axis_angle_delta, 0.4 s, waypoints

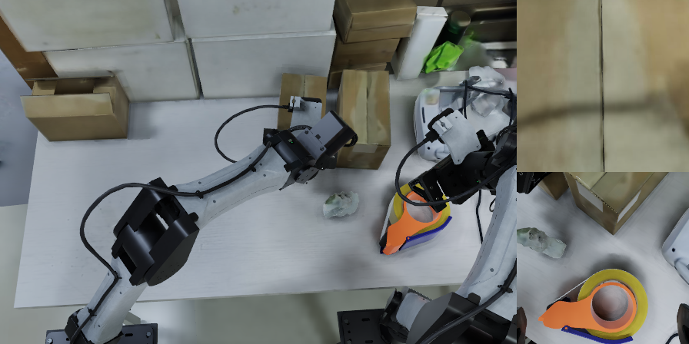R 236 -338 214, 41 29 -87, 55 -84 -2, 98. L 368 -124 88, 62 -8 -78, -15 -99 -1, 98. Camera -85 -13 990, 40 -3 -92, -6 -100 0

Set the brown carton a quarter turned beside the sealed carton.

right position: 0.0 0.0 0.0; rotation: -0.12 -0.44 0.89 0.1; gripper: 9.8
left position: 0.1 0.0 0.6; rotation: -0.38 -0.63 0.67 0.3; gripper: 9.8
